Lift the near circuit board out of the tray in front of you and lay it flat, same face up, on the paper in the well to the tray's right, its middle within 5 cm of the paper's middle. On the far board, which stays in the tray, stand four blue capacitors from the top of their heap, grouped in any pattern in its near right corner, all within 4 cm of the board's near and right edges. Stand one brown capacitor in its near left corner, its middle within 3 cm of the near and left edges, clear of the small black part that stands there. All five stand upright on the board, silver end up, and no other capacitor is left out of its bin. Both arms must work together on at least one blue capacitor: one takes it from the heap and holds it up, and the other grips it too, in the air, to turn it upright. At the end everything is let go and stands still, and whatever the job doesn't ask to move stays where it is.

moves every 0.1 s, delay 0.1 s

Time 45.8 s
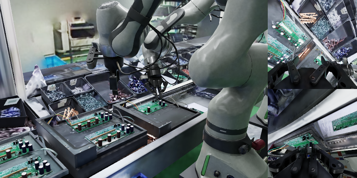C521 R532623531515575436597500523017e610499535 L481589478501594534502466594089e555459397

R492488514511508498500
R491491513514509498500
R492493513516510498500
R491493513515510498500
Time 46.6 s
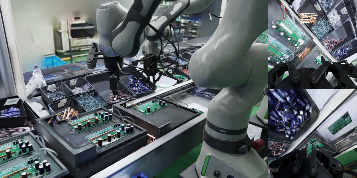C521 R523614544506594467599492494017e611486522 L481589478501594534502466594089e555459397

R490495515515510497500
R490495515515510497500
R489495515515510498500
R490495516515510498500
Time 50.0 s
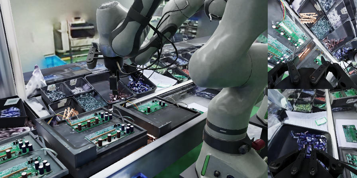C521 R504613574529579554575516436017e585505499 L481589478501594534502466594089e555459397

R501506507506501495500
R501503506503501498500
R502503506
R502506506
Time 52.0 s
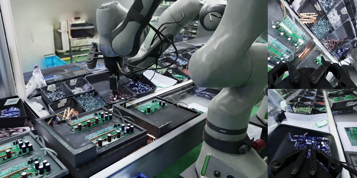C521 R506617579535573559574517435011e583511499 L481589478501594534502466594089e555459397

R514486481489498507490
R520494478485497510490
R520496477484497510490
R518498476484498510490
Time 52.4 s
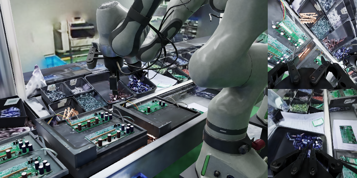C521 R512611571523587544575513435011e592494500 L481589478501594534502466594089e555459397

R517499475485498510490
R518500475485497510490
R519499475484497510490
R518499475484497511490
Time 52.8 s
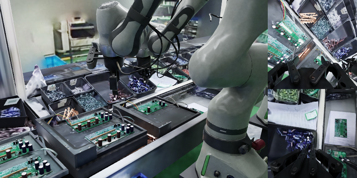C521 R518611562511596527575510435011e603482503 L481589478501594534502466594089e555459397

R517500475484497511490
R517501474484497510490
R516501475484497510490
R516501475484498511490
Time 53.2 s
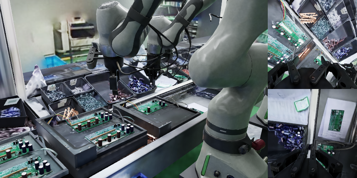C521 R526611552496600504576506436011e614475506 L481589478501594534502466594089e555459397

R517501475484498511490
R516502475485497511490
R515502475485497511490
R515504475484497511490
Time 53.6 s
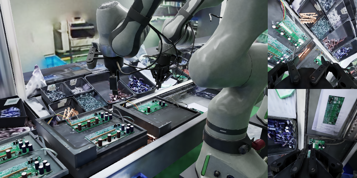C521 R534612540480596478578502437011e623471510 L481589478501594534502466594089e555459397

R516504476484497511490
R514506478485498511490
R513508479486498510490
R507506486491498507490
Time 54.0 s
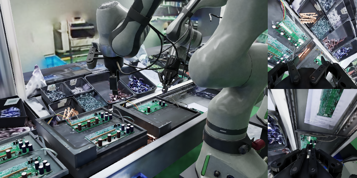C521 R540615532469586459580500440011e627471514 L481589478501594534502466594089e555459397

R502507493495499504490
R501510493496499503490
R502513492496499503490
R502508497497500503490
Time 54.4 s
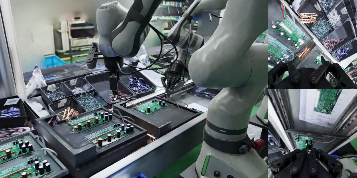C521 R543619528465580451581499441011e627474519 L481589478501594534502466594089e555459397

R499504499
R498505499
R499508499
R498508500
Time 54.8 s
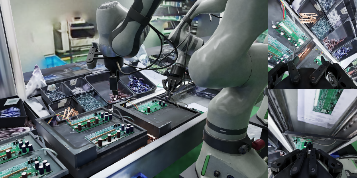C521 R543622527464579450581500441011e627476522 L481589478501594534502466594089e555459397

R498506500
R498505500
R498503500
R498501501
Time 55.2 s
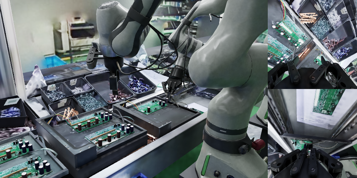C521 R543624527464579450581500441011e626477524 L481589478501594534502466594089e555459397

hold
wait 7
R500503499
R500506498498500501490
R500508499
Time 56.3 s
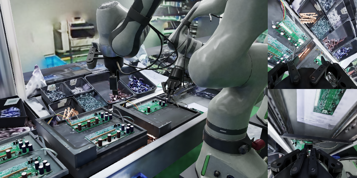C521 R543625527463578449581500441011e625478525 L481589478501594534502466594089e555459397

R499506501
R499502501
R500499500
R500500500500500500514
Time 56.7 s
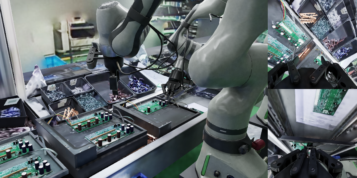C521 R543627527463577448581500441011e624480527 L481589478501594534502466594089e555459397

R500500500500500500507
R500500500500500500507
hold
R504492505
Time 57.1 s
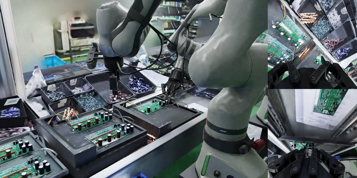C521 R543627527463577448581500441019e625479526 L481589478501594534502466594089e555459397

R508484511
R507479516503496500500
R501481517506491499500
R494488514509487498500
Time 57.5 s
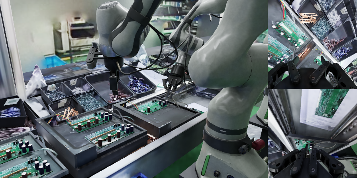C521 R544620533465579450584503446018e627476523 L481589478501594534502466594089e555459397

R492492514511486497500
R493494514511486497500
R492493515511485498500
R492493515510485498500
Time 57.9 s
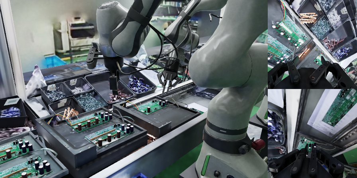C521 R541617538476587457593508465018e625475520 L481589478501594534502466594089e555459397

R492494515511486497500
R491495514511486497500
R490495514511486498500
R490495515511486498500
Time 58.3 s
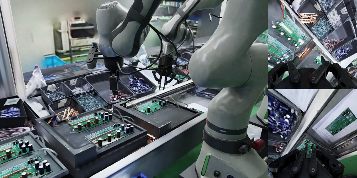C521 R536615544486594468599510488018e622475518 L481589478501594534502466594089e555459397

R491496516511486498500
R490496514511485498500
R490496515511485498500
R489496516511486498500
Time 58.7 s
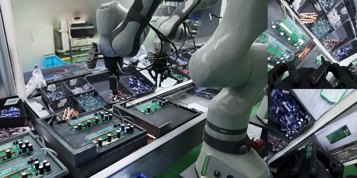C521 R532612550494598482599509512018e619476516 L481589478501594534502466594089e555459397

R489496516511486498500
R489496515512486498500
R489496515512486498500
R489497515512486498500
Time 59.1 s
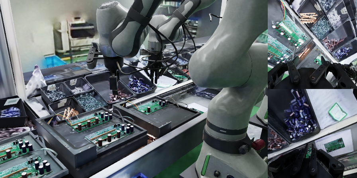C521 R527610556498600498594503535018e616477514 L481589478501594534502466594089e555459397

R489497517511486498500
R489497516511486498500
R488496516512486498500
R488497515512485499500
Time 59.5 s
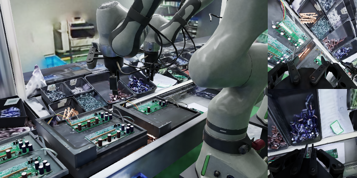C521 R522609563499599514584493554018e613479513 L481589478501594534502466594089e555459397

R488497515511485499500
R489497517511486498500
R488497517512486498500
R486498515512486499500
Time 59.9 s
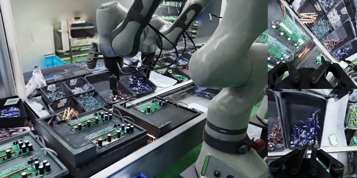C521 R516607569496595530569481570018e610480511 L481589478501594534502466594089e555459397

R488498515512486499500
R488498517512486499500
R487498516512486499500
R488500515511487499500
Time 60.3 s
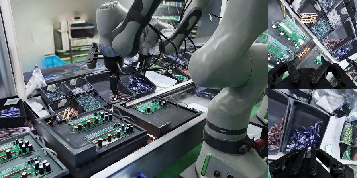C521 R511606575489589544552467579018e607482510 L481589478501594534502466594089e555459397

R490501513509489499500
R492500510507492500500
R494502508504495500500
R496503506503497500500
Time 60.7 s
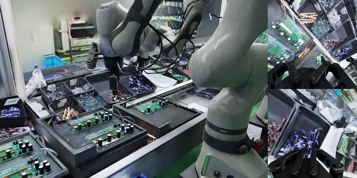C521 R507607579483584552539457582018e604485510 L481589478501594534502466594089e555459397

R496505506
R496504506502498500500
R496504506502498500500
R497503506502498500500
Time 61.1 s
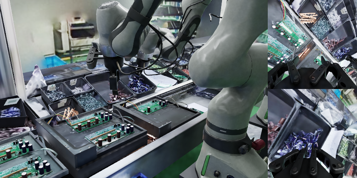C521 R505609581481583553536456582018e602486510 L481589478501594534502466594089e555459397

R498502504
R499500502
R499498500
R500499500
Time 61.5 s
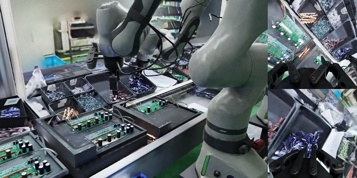C521 R505610582481582554535455582018e601487510 L481589478501594534502466594089e555459397

hold
hold
hold
hold
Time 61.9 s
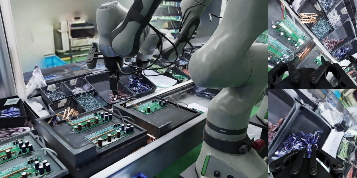C521 R505610582481582554535454582018e601488510 L481589478501594534502466594089e555459397

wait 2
R499506506500502500500
R497512510500504499500
R495512509500503499500
R495510506
R498507506500501500500
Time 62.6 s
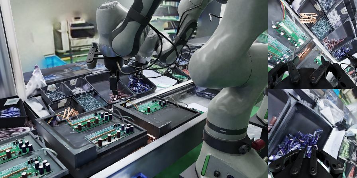C521 R504613585484582555538454580018e599491512 L481589478501594534502466594089e555459397

R498508506
R497508505
R497506504
R498505504
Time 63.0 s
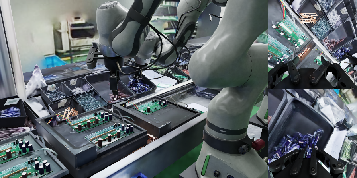C521 R504616587484582555538453580018e597493512 L481589478501594534502466594089e555459397

R498506504
R498507504
R497506504
R498504503499500500481
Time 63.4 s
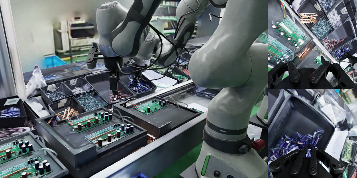C521 R503618589484582555539453580018e596495513 L481589478501594534502466594089e555459397

R499503501499500500481
R500503500499500500484
R500502500500500500488
R500502500500500500488
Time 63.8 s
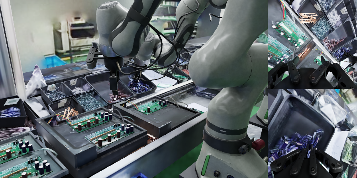C521 R503618589484582555539454580011e596495514 L481589478501594534502466594089e555459397

R500502500500500500488
R500502500
R500502500
R500502500
R500502500
R500491499
R500480499499501500490
R505474491493506499490
R511478484489510497490
R513487479486511496490
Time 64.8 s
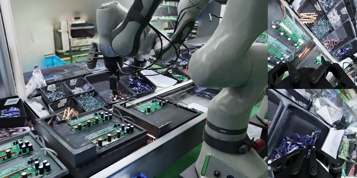C521 R504611587488585551544458580011e600491514 L481589478501594534502466594089e555459397

R513492479486512497490
R513495478486512497490
R513495478487511497490
R512496477486511497490
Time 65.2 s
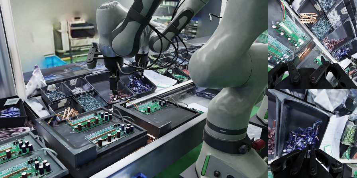C521 R510609578500594534557471577011e604487515 L481589478501594534502466594089e555459397

R513497478486512497490
R513498479486512497490
R513499477487512497490
R512500477487512497490
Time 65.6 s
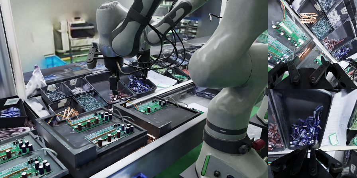C521 R516608569510599514570483569011e606486516 L481589478501594534502466594089e555459397

R513500478486512497490
R512501478486512498490
R512501479487512498490
R511502478487512497490
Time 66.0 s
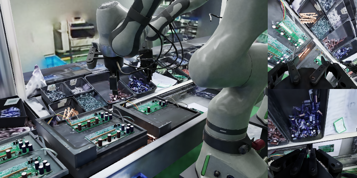C521 R522609559515599492582493557011e607486519 L481589478501594534502466594089e555459397

R511502477486512497490
R511503478486512498490
R512503479487512498490
R512504478487512498490
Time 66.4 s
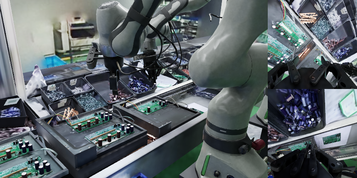C521 R528611550516594470591498542011e609487522 L481589478501594534502466594089e555459397

R511504478487512498490
R511506479487512498490
R511506479487512498490
R510507479486512498490
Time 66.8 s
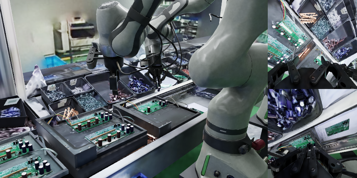C521 R533614541512586450597501524011e611488525 L481589478501594534502466594089e555459397

R510507480487512498490
R505504489493507499490
R503506492496503500490
R501507491497503500490
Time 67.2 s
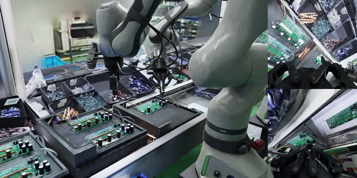C521 R537617535506577436599500510011e613490529 L481589478501594534502466594089e555459397

R504511491496504499490
R502507496498502500490
R499504499
R498504500
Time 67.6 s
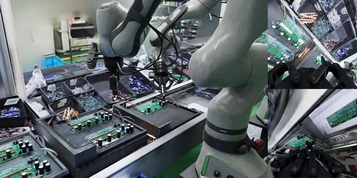C521 R538621532505574433600499506011e612492530 L481589478501594534502466594089e555459397

R499507500
R499507500
R499506501
R499505501
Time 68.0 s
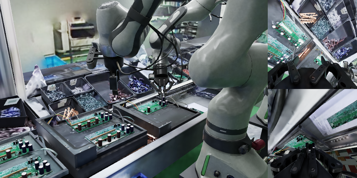C521 R538624532504574433600500506011e612493531 L481589478501594534502466594089e555459397

R499503501
hold
hold
hold
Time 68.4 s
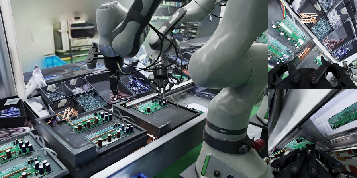C521 R538625532504574433600500506011e611494532 L481589478501594534502466594089e555459397

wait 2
R501502499
R501504499
R501506499
R500506500
R499503500
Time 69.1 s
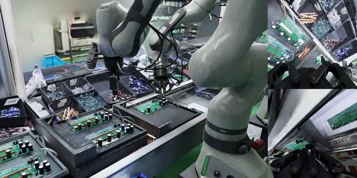C521 R538627532505574433600500507011e611494532 L481589478501594534502466594089e555459397

hold
R499500501499500500514
R500501500499500500507
R500501500499501500507
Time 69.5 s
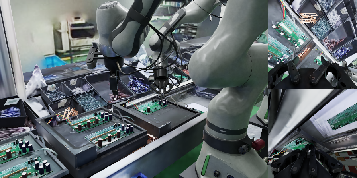C521 R538627532505574433600500507014e611495532 L481589478501594534502466594089e555459397

R499500500
R499493506
R499487512
R501478516500500500540
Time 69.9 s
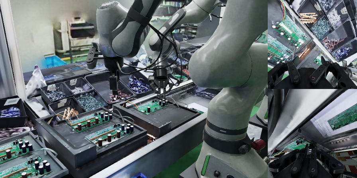C521 R538625533504574433600500506017e611495532 L481589478501594534502466594089e555459397

R502475517500499499540
R504466515500500499540
R505459513500500499540
R506464510500500500540
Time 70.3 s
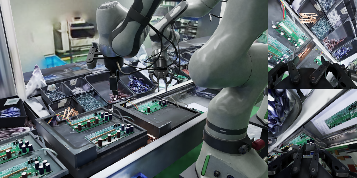C521 R538613540504574433600500506042e614491531 L481589478501594534502466594089e555459397

R505474506500500500540
R503492502499500499533
R501498500499500499524
R500501500500500500516
